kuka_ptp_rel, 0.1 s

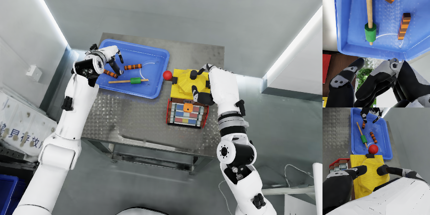R joints -52 -18 22 -114 48 46 49, 556 -81 270, 46 64 -61, 86 -14 49, 33, tips -5 109 213, -5 159 205, -15 117 145, -33 120 143, -51 125 142. L joints -69 8 -15 -57 -67 32 -63, 662 207 109, 21 -67 -71, 95 30 0, 37, tips 86 96 177, 88 163 182, 74 120 126, 90 120 117, 107 125 111. Camera 220 -48 799, 40 9 -91, 21 -98 0

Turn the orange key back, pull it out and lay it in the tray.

R: PTP_REL {A1 5.76, A2 -0.29, A3 2.85, A4 -1.88, A5 4.37, A6 -2.08, A7 -7.60}
R: GRIP(39.4)
L: GRIP(40.6)
